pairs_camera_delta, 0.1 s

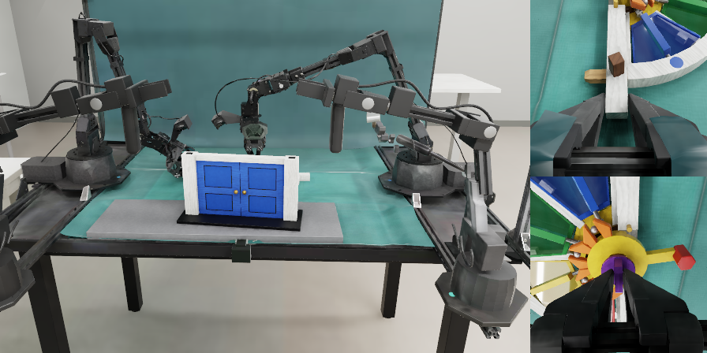R -25 -39 1261, 2 93 37, 1 -37 93, 6. L -178 -5 1288, 83 53 19, -2 37 -93, 19. Camera 477, 0 -93 -36

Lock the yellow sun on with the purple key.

R: position x=+0 y=+5 z=+2 rotation rx=-0.2 ry=+0.7 rz=-0.5 grip=-6 | L: position x=+0 y=+0 z=+0 rotation rx=+0.0 ry=+0.1 rz=+0.1 grip=-6
